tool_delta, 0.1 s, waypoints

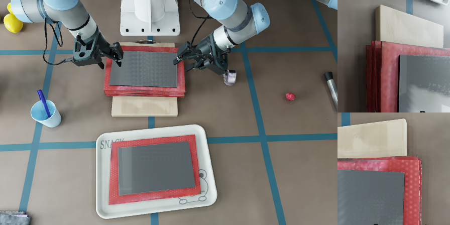R -177 729 518, 27 96 0, -96 27 0, 66. L 81 719 519, -64 77 0, -77 -64 0, 61. Camera 799, 4 91 41, 100 -5 0

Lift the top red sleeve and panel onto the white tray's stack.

R500496502502500500499 L500504502500501501499
